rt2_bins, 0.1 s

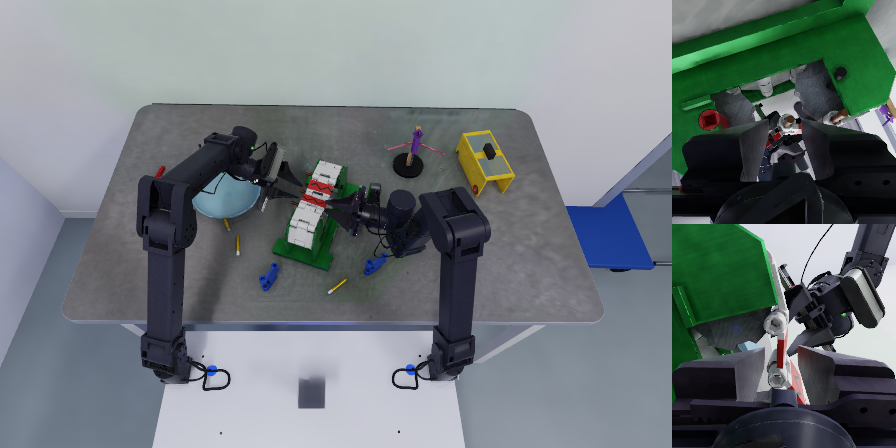R 376 -41 125, 27 96 2, 22 -8 97, 28. L 426 44 123, -9 -84 -54, 89 -32 34, 28. Camera -166 -34 928, 52 -2 -85, -1 -100 2

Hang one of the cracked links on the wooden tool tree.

0 129 130 128 128 128 128 177 127 126 127 128 128 128 173
